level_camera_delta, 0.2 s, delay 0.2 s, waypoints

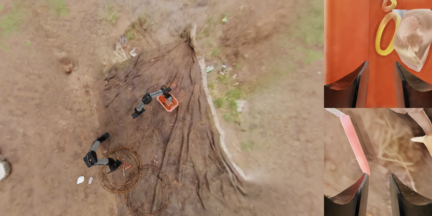R -584 1459 -516, 18 83 -52, -77 45 45, 25. L 114 1339 422, 52 77 -36, -73 19 -66, 30. Camera 1497, 0 98 20, 100 0 0

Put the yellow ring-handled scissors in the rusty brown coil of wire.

R534406511492499493501 L494524515507504479501
